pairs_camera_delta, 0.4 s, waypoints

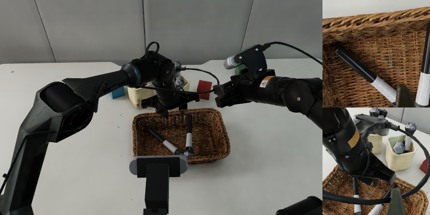R 159 -55 728, -45 -14 88, 83 -42 36, 50. L 40 17 908, 21 53 82, 98 -12 -17, 39. Camera 834, 0 -66 -75

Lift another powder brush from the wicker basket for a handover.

R: position x=+4 y=+3 z=-20 rotation rx=-2.0 ry=-0.5 rz=-2.1 | L: position x=+27 y=+5 z=+18 rotation rx=+1.5 ry=-0.8 rz=+4.5 grip=+1
